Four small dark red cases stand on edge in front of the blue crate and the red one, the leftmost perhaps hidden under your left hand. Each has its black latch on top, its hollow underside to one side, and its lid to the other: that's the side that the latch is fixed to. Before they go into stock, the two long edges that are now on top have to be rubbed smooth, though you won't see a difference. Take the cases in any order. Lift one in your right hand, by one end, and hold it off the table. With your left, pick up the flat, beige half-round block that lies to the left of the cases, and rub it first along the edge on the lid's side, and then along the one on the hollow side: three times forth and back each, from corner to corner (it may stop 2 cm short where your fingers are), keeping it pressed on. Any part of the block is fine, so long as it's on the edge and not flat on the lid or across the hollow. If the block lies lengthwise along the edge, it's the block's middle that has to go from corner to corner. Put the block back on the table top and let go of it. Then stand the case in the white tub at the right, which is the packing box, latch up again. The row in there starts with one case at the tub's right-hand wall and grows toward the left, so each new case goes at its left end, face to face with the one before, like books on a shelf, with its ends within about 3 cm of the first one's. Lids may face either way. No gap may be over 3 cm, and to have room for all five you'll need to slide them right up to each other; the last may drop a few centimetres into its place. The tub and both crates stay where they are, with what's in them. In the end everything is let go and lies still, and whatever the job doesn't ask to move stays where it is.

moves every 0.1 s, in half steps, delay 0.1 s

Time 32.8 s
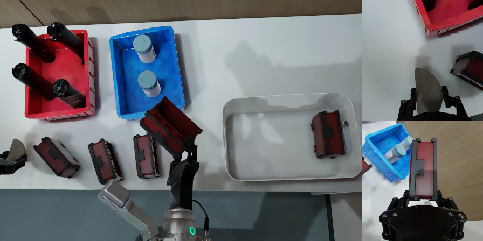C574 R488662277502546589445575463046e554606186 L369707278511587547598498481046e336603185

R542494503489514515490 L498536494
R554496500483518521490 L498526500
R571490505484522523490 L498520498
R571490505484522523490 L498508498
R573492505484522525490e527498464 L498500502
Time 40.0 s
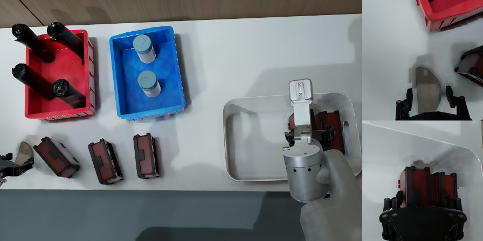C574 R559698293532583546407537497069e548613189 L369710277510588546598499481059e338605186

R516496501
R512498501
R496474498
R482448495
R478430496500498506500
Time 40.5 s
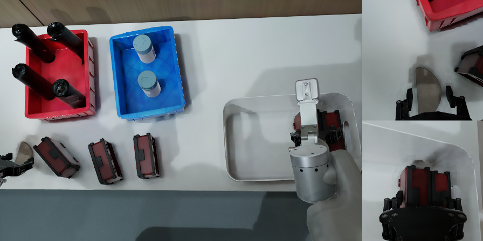C574 R561695292532583546407538497069e550611188 L369710277510588546598499481059e338605186

R482424495501496512500
R490422495501496512500
R479426491501496510500
R469428488501496512500
R467430486501496512500
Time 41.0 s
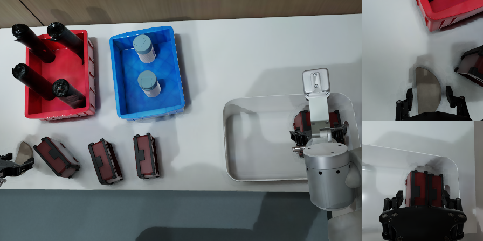C574 R556678289523586546405529494069e556605184 L369710277510588546598499481059e338605186

R455452483501496510500
R437474483501496508500
R428486479501496508500
R430496477500498506500
R432502479500498504500
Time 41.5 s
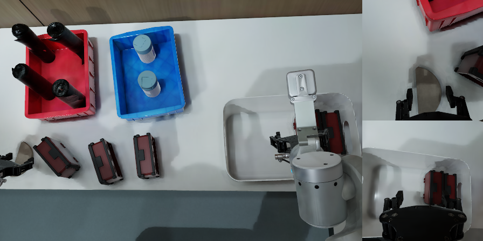C574 R542670284515587546403521492069e559602180 L369710277510588546598499481059e338605186

R428506479498496504500
R453504487
R453504487500498504500e496490504
R441504482500498506500e496490506
R430502479
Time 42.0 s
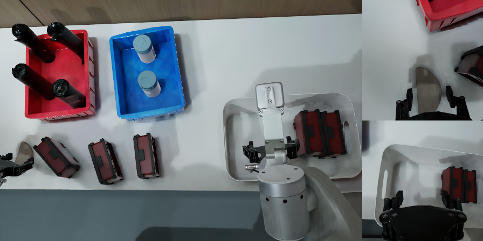C574 R527671280511588546402517491069e559603181 L369710277510588546598499481059e338605186

R455502487
R453506485500498504500
R442508480498498504500
R426508477498496504500
R453504487
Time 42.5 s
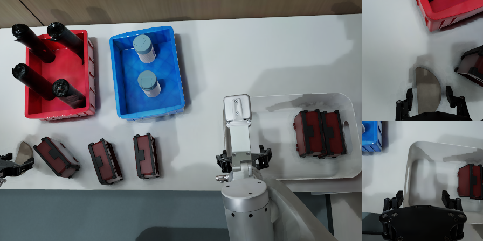C574 R513672275508588546402514489069e557603183 L369710277510588546598499481059e338605186

R455504485500498504500
R443504482500498504500
R424506477498496506500
R453504485
R455504485500498504500
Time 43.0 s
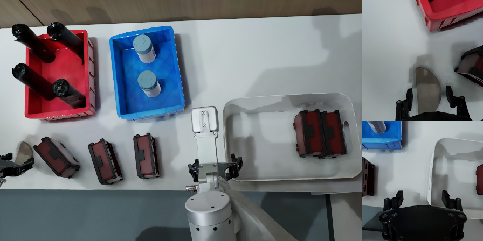C574 R499674271504589546401510487069e554605186 L369710277510588546598499481059e338605186

R443504482
R424506477498496504500
R451504486
R455504485500498504500
R443506482500498506500
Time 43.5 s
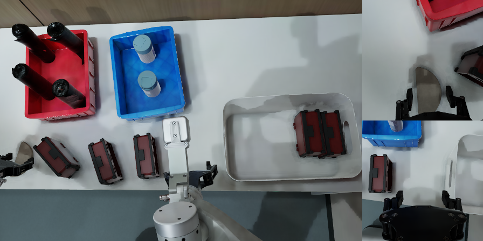C574 R487675267500589546401507486069e549607190 L369710277510588546598499481059e338605186

R424508475498496506500
R455504485
R453506485500498502500
R443510484500500504500
R424516477498496506500
